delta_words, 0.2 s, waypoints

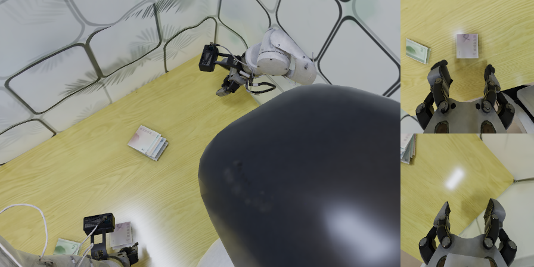R 65 952 515, -49 86 13, 25 0 97, 83. L -209 983 40, -7 93 37, 98 0 19, 77. Camera 1049, 0 94 35, 100 0 0

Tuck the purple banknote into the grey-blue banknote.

R right 0 tipaway 0 open 1 L right 1 down 4 away 1 tipaway 0 close 1
